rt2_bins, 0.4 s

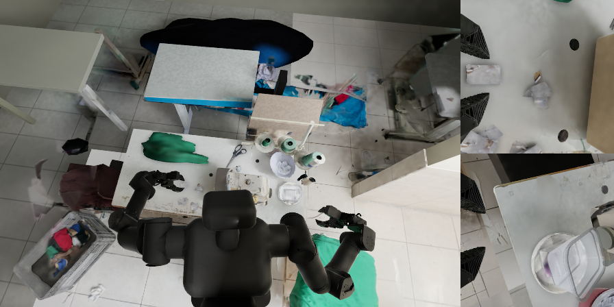R 112 -510 115, 19 36 -91, 89 -45 1, 47. L 330 288 27, 0 -50 -87, -100 -1 1, 47. Camera 16 -14 1451, 34 0 -94, -2 -100 -1

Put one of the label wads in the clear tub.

0 128 128 128 128 128 128 130 128 128 120 128 128 128 130
